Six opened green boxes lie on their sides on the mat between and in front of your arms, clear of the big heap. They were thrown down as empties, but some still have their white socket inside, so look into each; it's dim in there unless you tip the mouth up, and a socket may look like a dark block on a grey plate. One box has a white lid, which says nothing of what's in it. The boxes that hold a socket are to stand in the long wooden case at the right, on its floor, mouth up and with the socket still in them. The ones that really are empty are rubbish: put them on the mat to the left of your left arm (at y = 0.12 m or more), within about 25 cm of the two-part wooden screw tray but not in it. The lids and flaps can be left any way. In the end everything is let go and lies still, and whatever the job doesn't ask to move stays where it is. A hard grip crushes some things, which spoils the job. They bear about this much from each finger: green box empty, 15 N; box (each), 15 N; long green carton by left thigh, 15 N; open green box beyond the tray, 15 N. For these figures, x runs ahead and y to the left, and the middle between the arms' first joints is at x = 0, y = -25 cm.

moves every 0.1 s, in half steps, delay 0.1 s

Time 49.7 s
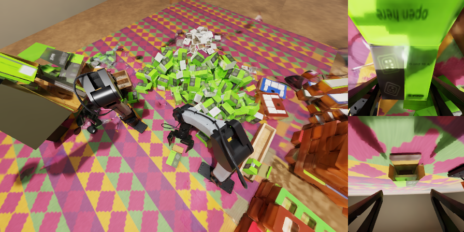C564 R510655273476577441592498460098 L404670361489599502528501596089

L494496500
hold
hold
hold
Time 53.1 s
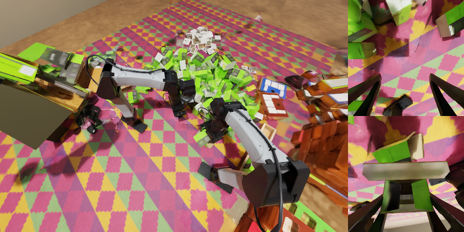C564 R552645288483597484543493410068 L514643328516599497519494402097

R682482492506564442500 L653538393498628476500
R683480487503564442500 L649546392499628474500
R682478479501564439500 L625546407498612473500
R683476478502564438500 L603542418498598476500
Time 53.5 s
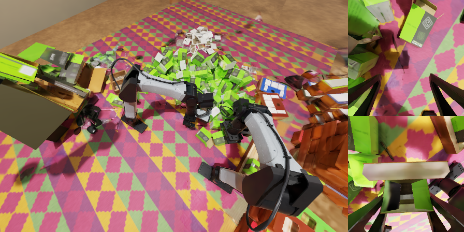C564 R581644286504599487501487401068 L538651311518597486453496412097

R684476470501566436500 L565524447494564481500
R686478463497566437500 L544506465496540485500
R680484447492566438500 L526498481494522490500
R677488436489566438500 L523496483494514492500
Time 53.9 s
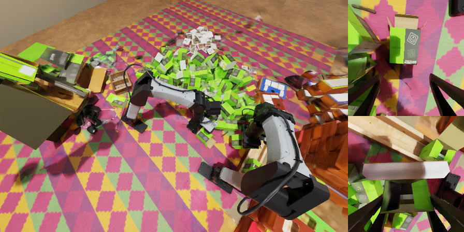C564 R606643280523595481462490408068 L544655307519597482433499426097

R653502430488558442500 L520498483492510494500
R632514430486550446500 L518498484493508495500
R590524452488532461500 L515502487495506497500
R559530471490518472500 L508504491
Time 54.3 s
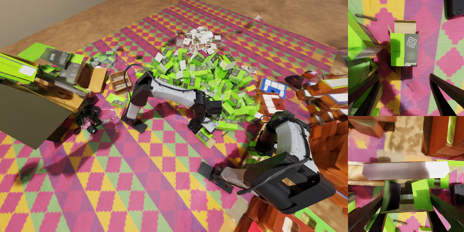C564 R623646270533589469438496421068 L545654306520596480431500428097

R538516489493508480500 L503504495
R530506495496504483500
R524496498494502484500
R522496495494502487500
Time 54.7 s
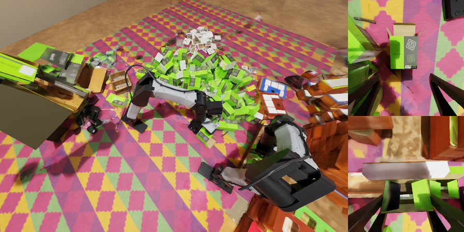C564 R627649269537587467435499424068 L546654305520596478430499429097

R518496493491502489500
R516496491491502489500
R512496492492502491500
R510496494495502494500
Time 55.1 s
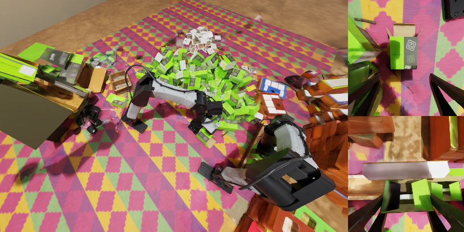C564 R629649268540585465434500425068 L546654305520595478430499429097

R506498495
hold
hold
hold
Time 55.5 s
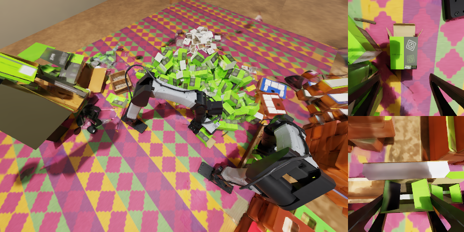C564 R629649268541584464434500425068 L546654305520595478430499429097

hold
R506504500 L509516495502502499500
R512510498503502497500 L517532489503504500500
R512516498 L521554485504504499500
R509522498502500499500 L524568485
R512522495 L521564490
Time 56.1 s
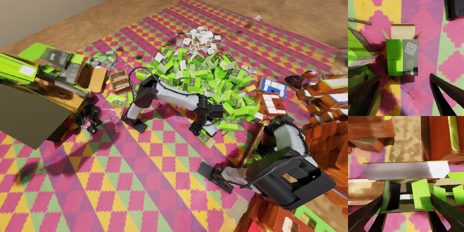C564 R630651267541584464433502426068 L549661302519596478428499431097

R513520491 L516560494
R517518489 L507550499
R515516487 L504540499
R515514490499500498500 L498528501501498502468
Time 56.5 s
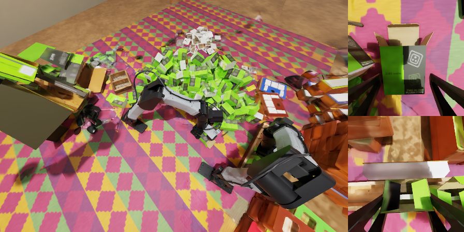C564 R632654266541584464432502427068 L551668300520595478427500432097

R514514488496502495500 L497520503501498502468
R508514494491502489500 L494518505503498503483
R500512497487504485500 L491516505
R493512501482504479500 L491498505
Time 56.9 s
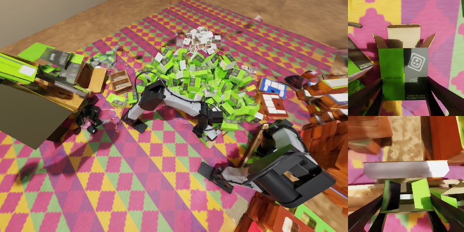C564 R633656265543581461431502428068 L552668300521595478427500432068

R488512502478504474500 L490480506
R487510506478502474500 L492436512502496499500
R489506509480502473500 L493392516503494495500
R491506511483500477500 L495362544504482468500
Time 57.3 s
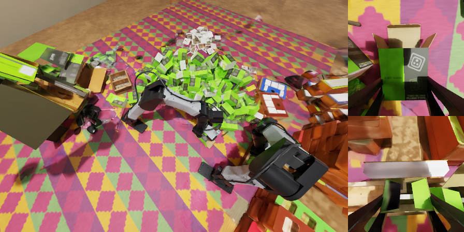C564 R630659267551572453432501427068 L551666300519596479427499432068

R491508508484498482500 L492344567506470445500
R493502501490500488512 L485346594506456424500
R496500498495502494512 L499360611506448408500
R492484499497502497508 L511388603504450412500
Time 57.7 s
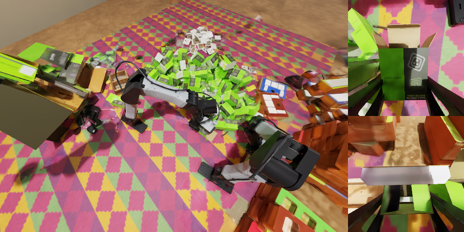C564 R629660268557565450433501426076 L546649308541590484437515424068

R487468503 L520402588502454419500
R471426519500500503500 L532420557501468439500
R459384532505500506500 L531432534501480455500
R422378553529496525518 L528442521501488467500
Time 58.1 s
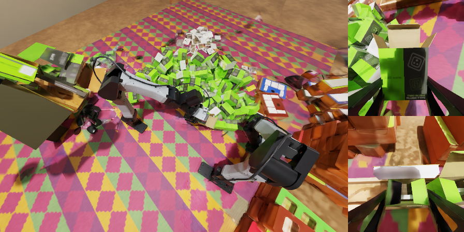C564 R628653272559564450434503425080 L545641319567574496460532414068

R381394561549492548518 L517454517501492476500
R346428563560484570510 L509462516500492482500
R327452565563478583500 L504466515500492484500
R318468570564470590500 L505468512500494487500
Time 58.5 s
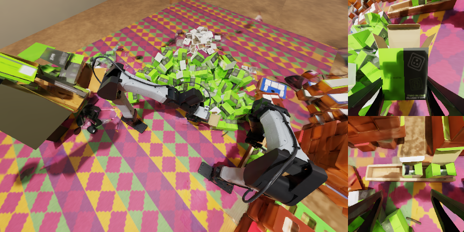C564 R613636285549585477439515422098 L546638320571570498463534414068

R315468579566464591500 L505476509499496490500
R313458585568456589500 L504488505
R311444590571448587500
R313426588572442585500 L498506501
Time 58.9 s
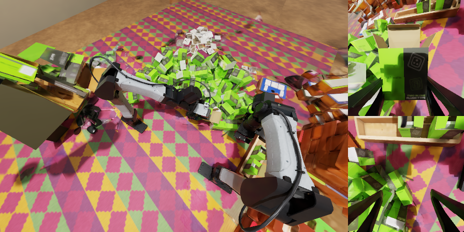C564 R588632296514598512446517418098 L547634321575566499467536413068

R314410587577438584500 L497506500
R338406572572440573500 L499506498
R360406558566446562500 L499504498
R403428537549460542500
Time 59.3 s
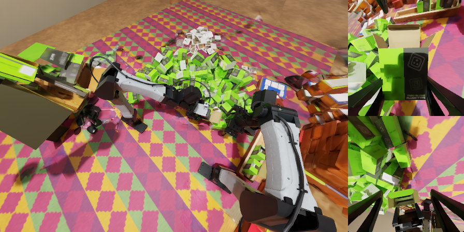C564 R569624305480591536457525413098 L547635321575566499467536413068

R437448522532472528500
R461466512520480517500
R471474506516484513500
R474476506516486510500
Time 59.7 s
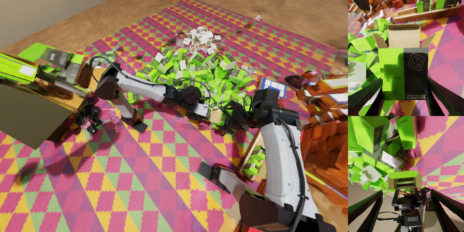C564 R562619308466584543462530412098 L547635321575566499467536413068

R477476507515488508500
R480480504512490508500
R486484502508494506500
R490490501505496503500
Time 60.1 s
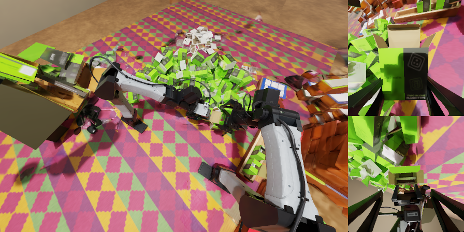C564 R560617308462580546465534413098 L547635321575566499467536413068

R496494501
hold
hold
hold
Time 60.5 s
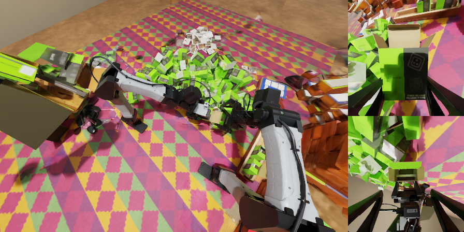C564 R559616308460579547466535413098 L547635321575566499467536413068

hold
R492518509
R480536520499498498500
R473556530
R476564539497502497500
R484562545499506496500
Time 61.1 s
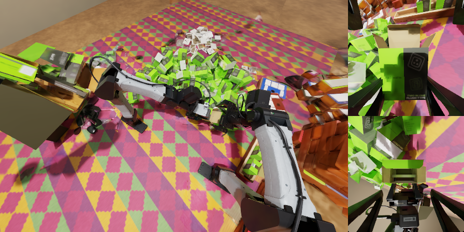C564 R553622310458579545471535411098 L547635321575567499467536413068

R489562549499508496500
R496550545500510497500
R501542538499510498500
R503530529499510498500
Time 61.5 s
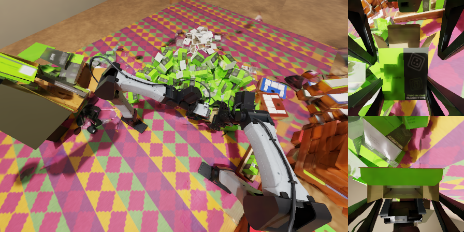C564 R550629316458579545471536411098 L547635321575567499467536413068

R504524520497510497500
R508522512496508498500
R509520508495508497500
R510520505493508498500
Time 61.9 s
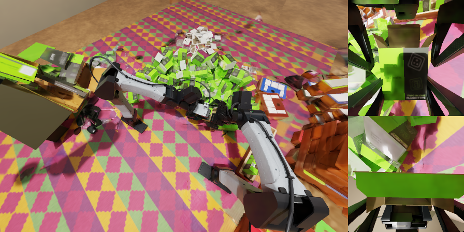C564 R550629318458578547471538412098 L547635321575567499467536413068

R510520502493508498500
R510520502493508498500
R507518502493506498500
R507512502496504498500
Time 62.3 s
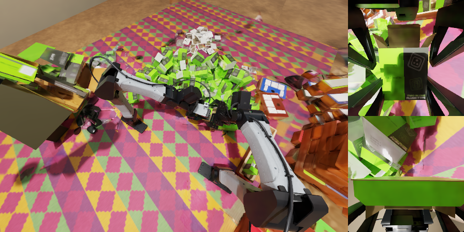C564 R550631318460579547469536412098 L547635321575567499467536413068

R503506500
hold
hold
hold
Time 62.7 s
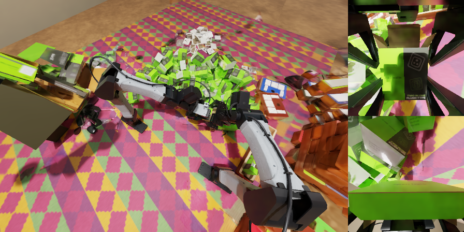C564 R551632318461580546468535412098 L547635321575567499467536413068

hold
R500496500500500500468
R502496499500500500468
R500494500501500502483
R498494501
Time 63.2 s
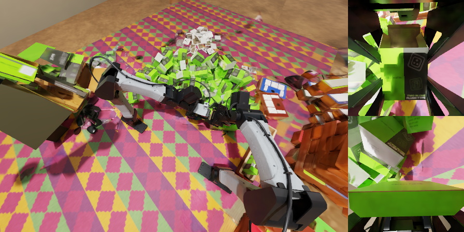C564 R551632318461580546468535412068 L547635321574567499467536413068

R498494501
R498494501
R498494501 L502498499502500499521
R497494500 L500498500502500499521
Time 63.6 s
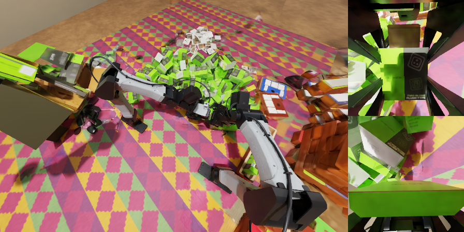C564 R551632318461580546468535412068 L547635321574567499467536413076

R496496501 L490488501502500499513
R496496501 L480480501
R497496503 L449452501
R498496501 L418424502
